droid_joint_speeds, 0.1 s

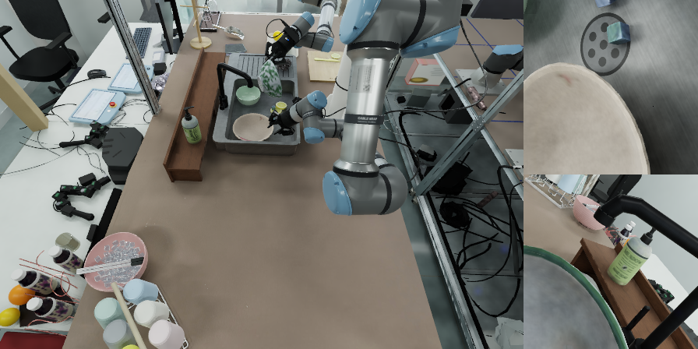R joints 14 -76 109 -20 63 -14, 396 -71 263, 65 66 -37, 73 -40 56, 7. L joints -12 -97 -111 -129 -67 38, 351 198 91, 54 -27 -80, -71 36 -60, 42. Camera 378 1117 1003, 2 -58 -81, -100 -4 1

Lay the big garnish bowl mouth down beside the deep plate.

[0.00, 0.00, 0.00, 0.00, 0.00, 0.00, 1.00, -0.01, 0.00, 0.01, -0.01, -0.01, 0.00, 0.52]
